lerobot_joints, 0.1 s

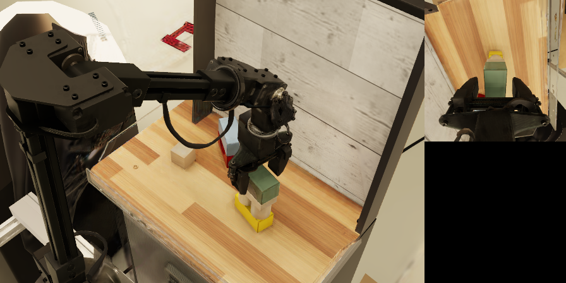R joints -7 4 26 2 59 -85, 285 -35 101, 0 0 -100, -97 24 0, 51. Camera -99 -299 677, 50 45 -74, 67 -74 0
{"j1.pos": -7.4, "j2.pos": 4.4, "j3.pos": 25.8, "j4.pos": 1.5, "j5.pos": 59.3, "j6.pos": -84.8, "grip.pos": 98}

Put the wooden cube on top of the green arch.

{"j1.pos": -7.4, "j2.pos": 3.6, "j3.pos": 24.6, "j4.pos": 1.7, "j5.pos": 61.6, "j6.pos": -84.8, "grip.pos": 100}
